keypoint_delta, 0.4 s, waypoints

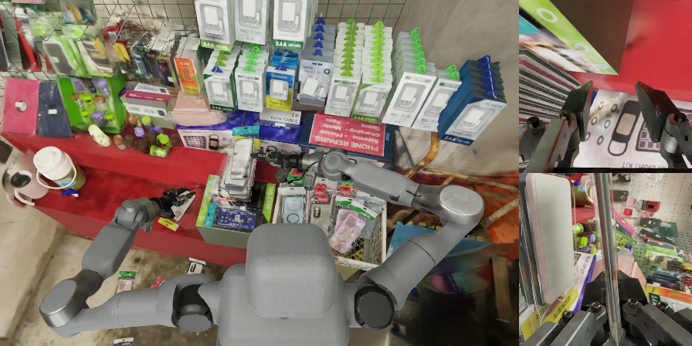R -38 965 599, -91 27 31, -32 -94 -14, 12. L -315 1211 578, 54 58 61, -82 20 54, 39. Camera 1512, -1 88 48, 100 2 0

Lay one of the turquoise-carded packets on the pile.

R479525513506499513514521523 L482606518446526495466530513
